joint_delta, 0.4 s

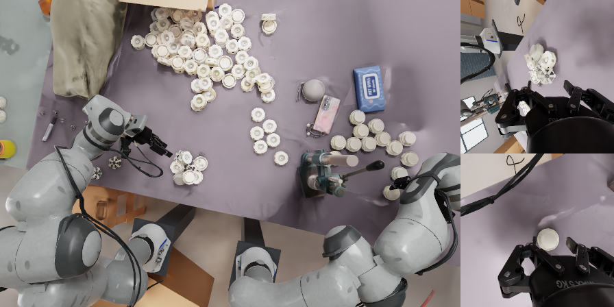R joints -36 64 -21 -53 10 92 -23, 437 -772 56, -36 19 -91, 47 88 0, 76. L joints -3 24 17 -124 -39 104 72, 424 226 91, -36 -63 -69, 36 59 -72, 84. Camera 469 -99 1025, 0 6 -100, 19 -98 -6

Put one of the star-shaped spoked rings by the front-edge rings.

R561277482184489651462501 L488530477480476546509496
